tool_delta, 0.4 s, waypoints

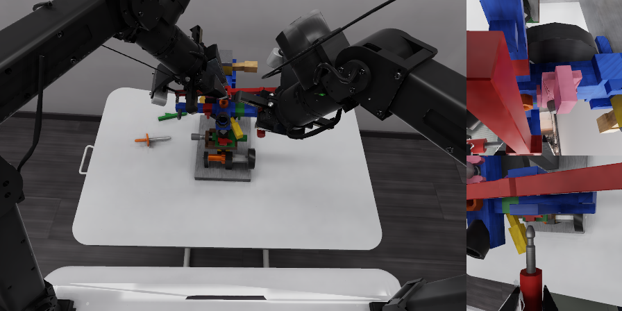R 65 437 300, -37 89 29, 92 39 -3, 14. L -6 428 372, 58 81 7, 1 -9 100, 21. Camera 700, 3 88 48, 100 -3 0

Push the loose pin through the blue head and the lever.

R500500500500500500486 L506496508509500495479
